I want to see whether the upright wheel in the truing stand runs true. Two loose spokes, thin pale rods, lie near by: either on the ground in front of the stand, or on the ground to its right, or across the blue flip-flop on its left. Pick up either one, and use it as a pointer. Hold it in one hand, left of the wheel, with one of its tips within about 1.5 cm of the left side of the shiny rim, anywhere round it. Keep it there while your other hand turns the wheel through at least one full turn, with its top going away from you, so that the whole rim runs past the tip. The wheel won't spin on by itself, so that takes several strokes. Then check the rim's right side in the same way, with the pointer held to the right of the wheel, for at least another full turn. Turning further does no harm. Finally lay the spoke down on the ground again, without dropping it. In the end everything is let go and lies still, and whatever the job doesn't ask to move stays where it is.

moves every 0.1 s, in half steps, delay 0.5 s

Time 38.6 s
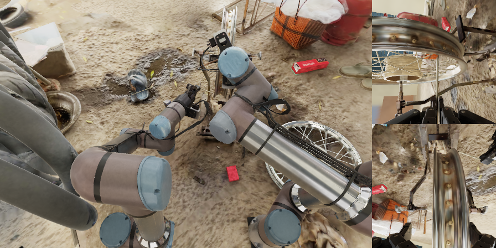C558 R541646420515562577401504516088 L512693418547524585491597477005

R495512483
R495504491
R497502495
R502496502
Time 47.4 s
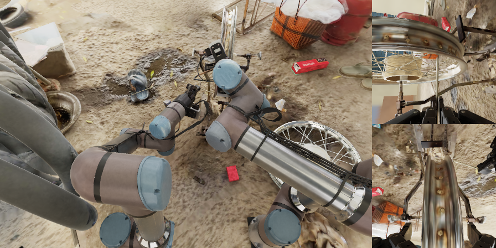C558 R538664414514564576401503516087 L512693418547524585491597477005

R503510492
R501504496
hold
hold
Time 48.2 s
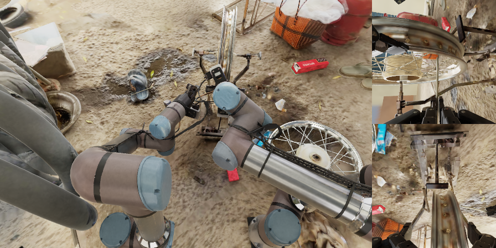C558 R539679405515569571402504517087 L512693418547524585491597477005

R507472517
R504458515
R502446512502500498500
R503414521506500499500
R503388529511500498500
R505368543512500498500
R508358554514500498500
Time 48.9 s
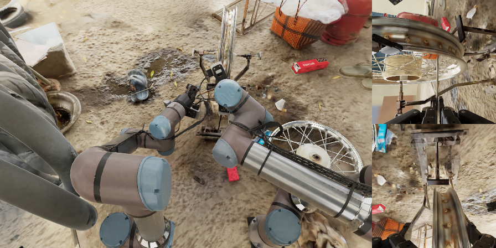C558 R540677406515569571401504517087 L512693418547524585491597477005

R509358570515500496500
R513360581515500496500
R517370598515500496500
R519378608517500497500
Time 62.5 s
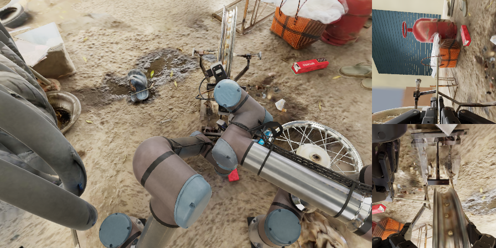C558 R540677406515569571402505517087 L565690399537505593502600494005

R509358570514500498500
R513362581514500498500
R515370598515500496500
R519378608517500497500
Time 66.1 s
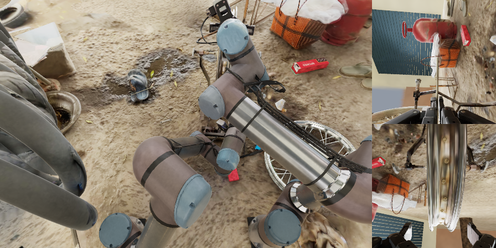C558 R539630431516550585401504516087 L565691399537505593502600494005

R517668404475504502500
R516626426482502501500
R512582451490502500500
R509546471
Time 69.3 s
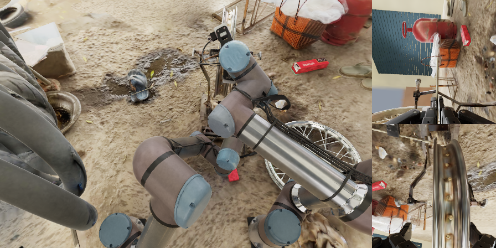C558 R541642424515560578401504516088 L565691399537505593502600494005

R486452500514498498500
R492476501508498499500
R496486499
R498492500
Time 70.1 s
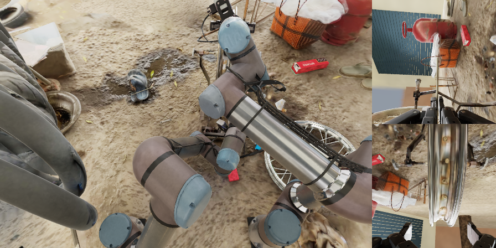C558 R540623434516546588401504516087 L565691399537505593502600494005

R496524489496500499500
R484588461486498502500
R476676419473498506500
R475762375460498508500
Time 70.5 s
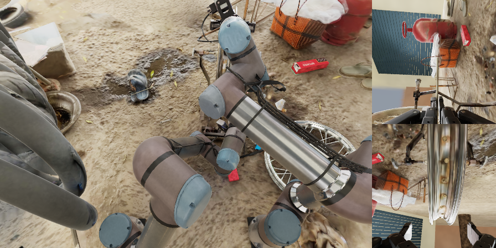C558 R540623434516545588401504516087 L565691399537505593502600494005

R481730390465500506500
R495762366461502506500
R502692399471502503500
R514702389471504503500
R517672404475504502500
R516628428482504501500
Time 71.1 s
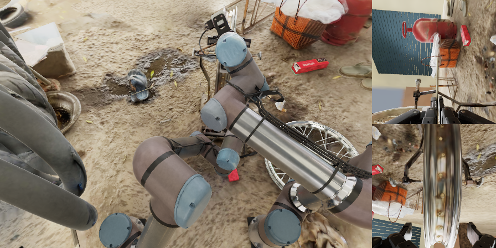C558 R537644424514555582401503514087 L565691399537505593502600494005

R512584451488502500500
R506548473492502499500
R502524486
R501512492
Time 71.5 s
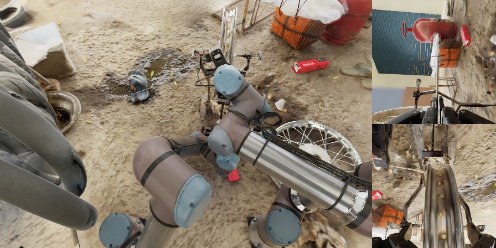C558 R538669411514565574401503515087 L565691399537505593502600494005

R501506496
hold
hold
hold
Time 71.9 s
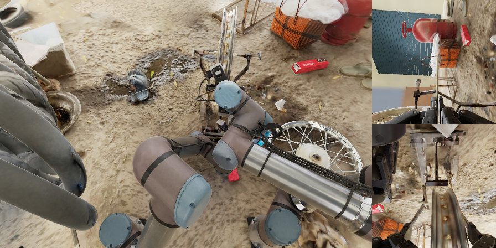C558 R539679405514569571401504516087 L565691399537505593502600494005

R501490506
R504480515
R505474517
R505472519
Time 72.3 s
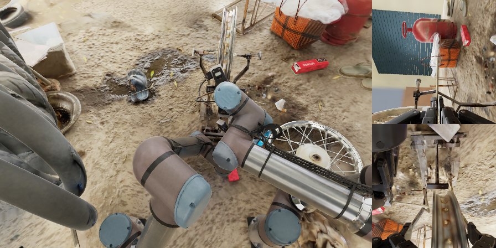C558 R539680405515570570401505516087 L565691399537505593502600494005

R503458517502500500500
R502446514504500501500
R501414520508500499500
R502388529511500498500
R503368543512500498500
R506358554515500496500
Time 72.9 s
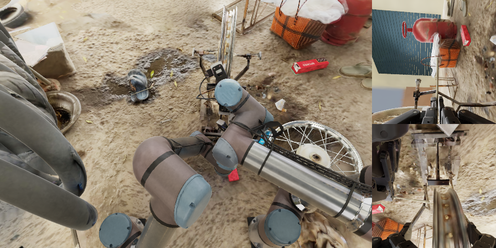C558 R540677406515570570401505516087 L565691399537505593502600494005

R509358570515500496500
R511360581517500497500
R515370598516500499500
R517378608516500499500
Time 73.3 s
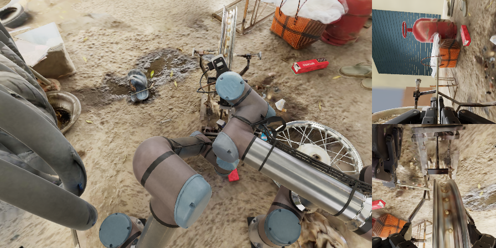C558 R540666409515567572401504516087 L565691399537505593502600494005

R519388621516500499500
R522396629515500496500
R504382592525500494500
R486364550535500494500
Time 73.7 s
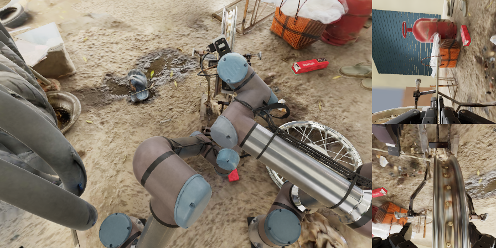C558 R541650417515563576401504516087 L565691399537505593502600494005

R482386521531500495500
R481418505525498496500
R488452500514500498500
R494474501508500499500
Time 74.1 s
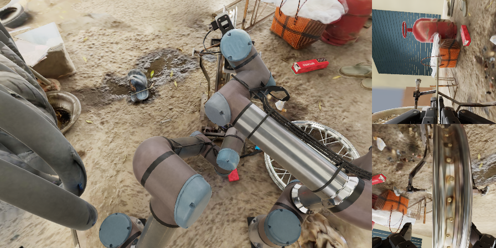C558 R542637431515558580401504516087 L565691399537505593502600494005

R498486500
R500492500
R500494500
R500496500
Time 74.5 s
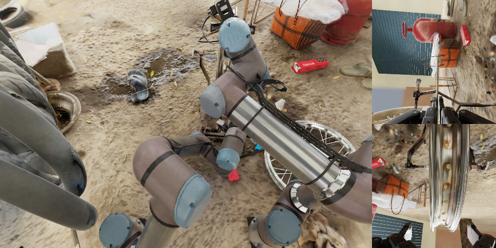C558 R540624434516547587401505516087 L565691399537505593502600494005

hold
hold
hold
hold
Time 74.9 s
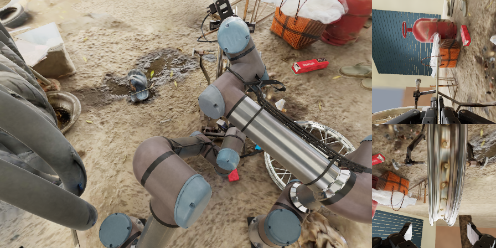C558 R540623434516545588401504516087 L565691399537505593502600494005

hold
R495522491496498501500
R486586463487498504500
R476676421473496506500
R475764375460498508500
R483732388465498506500
R497766364461502506500
R504696397471502503500
R514706389469504501500
R517676404474504500500
R516632428482504501500
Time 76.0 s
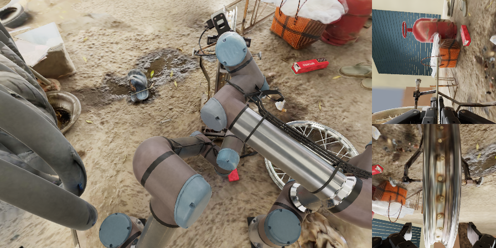C558 R537644424514555582401503514087 L565691399537505593502600494005

R512588451488504500500
R508550473492502501500
R504526486
R503514492
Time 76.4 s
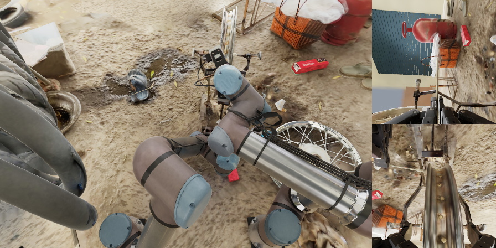C558 R538669411513565574401503515087 L565691399537505593502600494005

R501508496
R502506498
R502504498
R502504498
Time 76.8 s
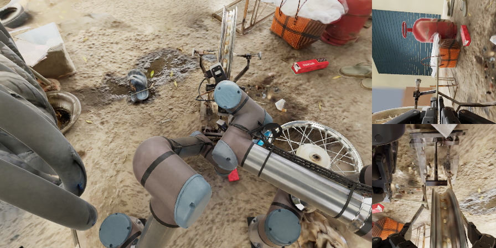C558 R539679405514569571401504516087 L565691399537505593502600494005

R502504498
R502504498
R502504498
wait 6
R501490508
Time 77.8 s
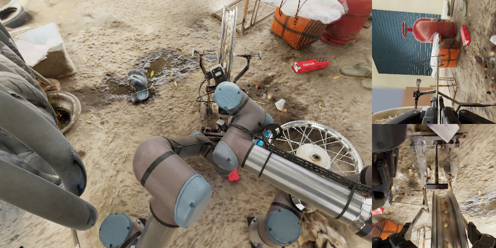C558 R539679405514570570401504516087 L565691399537505593502600494005

R503480517
R505474519
R503472519
R502458514502500498500
R502444512504500499500
R501414520509500497500
R502386529512500498500
R503368543514500498500
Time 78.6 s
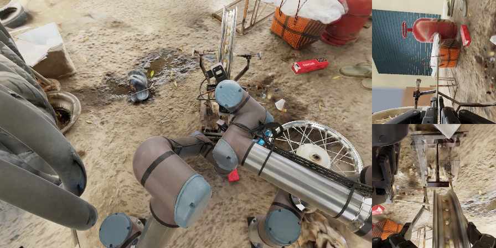C558 R540678406514570570401504516087 L565691399537505593502600494005

R506356554515500496500
R509358570515500496500
R511360581515500496500
R515370598515500496500
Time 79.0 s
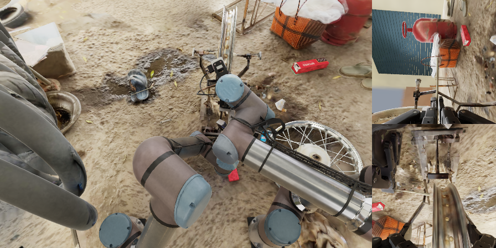C558 R540670408514569571401504516087 L565691399537505593502600494005

R517378608517500497500
R519388621517500497500
R520396627516500499500
R504382590525500496500
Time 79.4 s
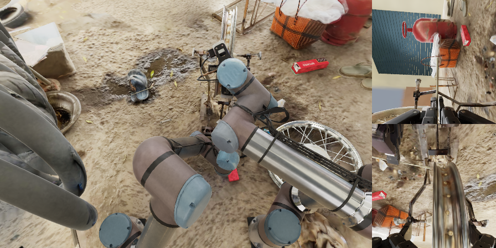C558 R540654414515564575401504516087 L565691399537505593502600494005

R486364550535500494500
R482386521531500495500
R483416505525500496500
R486452500514498498500
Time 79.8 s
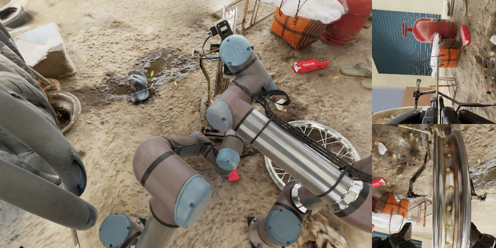C558 R542640427515559579401504516088 L565691399537505593502600494005

R492474499508500499500
R494486499
R496492499
R498494500
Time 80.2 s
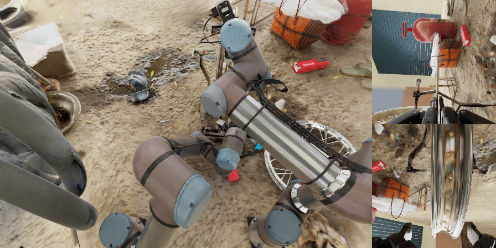C558 R541626434516549586401504516087 L565691399537505593502600494005

R498494500
R498496500
R498496500
R498496500
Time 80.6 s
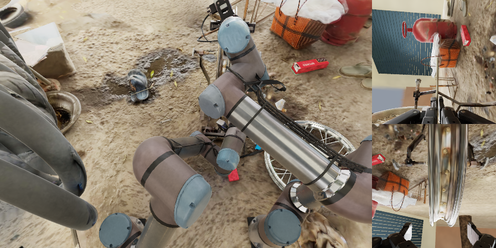C558 R540623434516546587401504516087 L565691399537505593502600494005

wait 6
R495526491496498501500
R486590463485498504500
R476678421473496506500
R477766375460498508500
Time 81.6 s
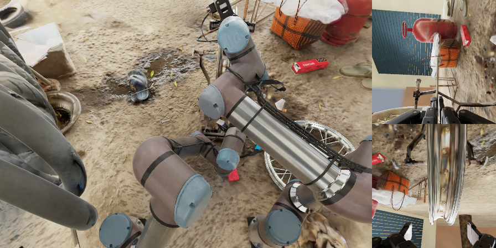C558 R540622434516545588401504516087 L565691399537505593502600494005

R483732388465498506500
R499766364461502506500
R506696398471502503500
R516706387469504501500
R520676402476504500500
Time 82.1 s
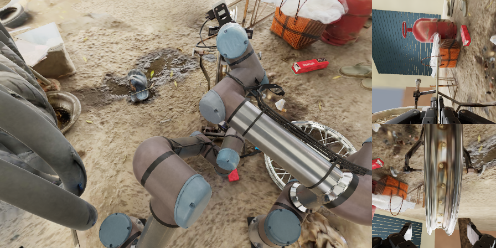C558 R538635428514551585401503515087 L565691399537505593502600494005

R518632426482504499500
R514588450488502500500
R509550471492502499500
R506526485
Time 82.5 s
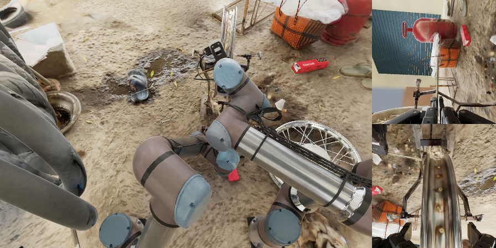C558 R537663414513563576401503515087 L565691399537505593502600494005

R503514492
R503508496
R502506498
R502506498
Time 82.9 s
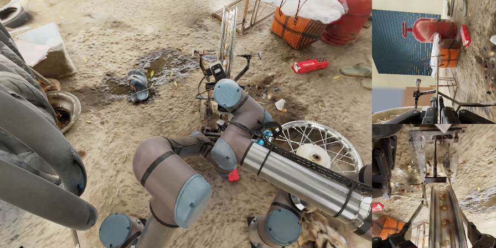C558 R539678406514569571401504516087 L565691399537505593502600494005

R502504498
R502504498
R502504498
R502504498
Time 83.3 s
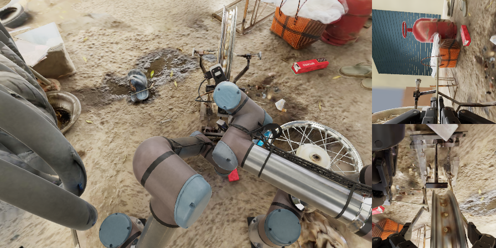C558 R539679405515569570401504516087 L565691399537505593502600494005

R502504498
R502504498
R502504498
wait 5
R503488509
R505480517
R505474519
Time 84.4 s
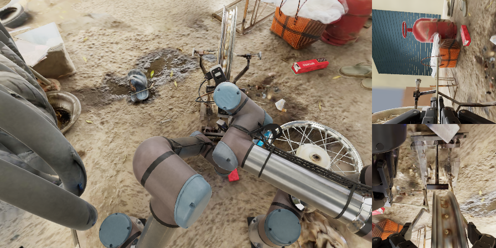C558 R540680405515570570401505516087 L565691399537505593502600494005

R503472519
R501458516502500500500
R502444512504500499500
R501414520508500499500
R502386527511500498500
R503368543512498498500
R506358554515498496500
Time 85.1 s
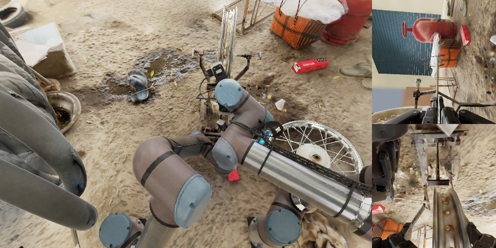C558 R540677406515570570401504516087 L565691399537505593502600494005

R509358570515498496500
R511360581515500496500
R515370598517500497500
R517378608517500497500
